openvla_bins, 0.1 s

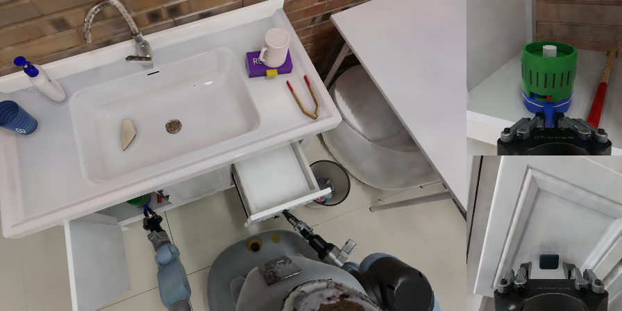R 196 215 970, -68 -63 36, 34 17 93, 50. L -432 260 1300, -52 -56 64, 81 -56 17, 14. Camera 1339, 0 -30 -95

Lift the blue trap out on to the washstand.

128 128 128 128 128 128 124 128 127 124 128 128 128 0
